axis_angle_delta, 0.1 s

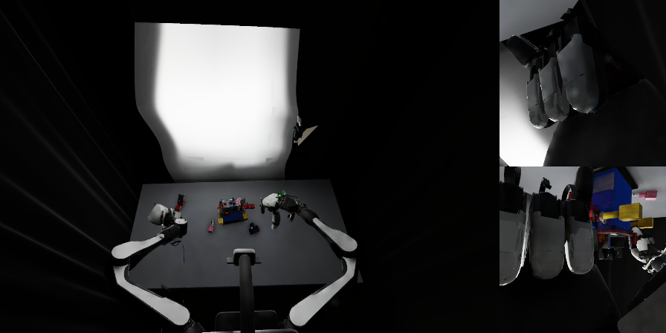R 476 -148 89, -41 43 -81, -87 -45 20, 90, tips 24 135 75, 29 18 84, 25 75 10, 40 75 -2, 55 74 -17. L 501 368 89, 78 -26 -57, 33 94 3, 40, tips 34 -106 71, 35 -41 73, 16 -73 11, 30 -72 -4, 44 -72 -18. Camera -43 -9 1192, 62 -3 -79, -2 -100 3

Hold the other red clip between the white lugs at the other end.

right position: 0.0 0.0 0.0; rotation: 0.34 -0.84 -0.42 0.1; gripper: 9.5; thumb: 0.0 0.0 0.0; index: 0.0 0.0 0.0; middle: 0.0 0.0 0.0
left position: 0.9 -2.2 -2.5; rotation: -0.50 0.32 -0.81 2.5; gripper: 4.5; thumb: 0.0 0.1 0.0; index: 0.0 0.0 0.0; ring: 0.0 0.0 0.0
